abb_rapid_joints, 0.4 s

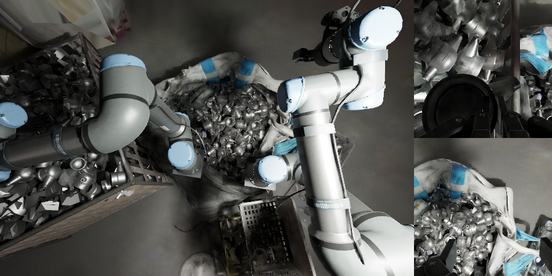R joints -72 -55 -112 -76 82 15, 380 -256 1129, 48 0 -88, 0 -100 0, 87. L joints 19 -97 -87 -90 69 70, 41 770 1020, 37 7 -93, 60 -78 18, 10. Camera -109 -5 1696, 25 12 -96, 16 -98 -8
T_ROB_R: MoveAbsJ [-72.4,-54.8,-111.8,-76.1,81.9,15.0], vmax, fine, tool0;
T_ROB_R: g_MoveTo 87.1;
T_ROB_L: MoveAbsJ [19.3,-96.7,-87.3,-89.6,68.5,70.1], vmax, fine, tool0;
T_ROB_L: g_MoveTo 10.2;

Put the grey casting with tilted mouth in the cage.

T_ROB_L: MoveAbsJ [23.3,-119.3,-76.1,-79.6,68.8,74.4], vmax, fine, tool0;
T_ROB_L: g_MoveTo 0.0;
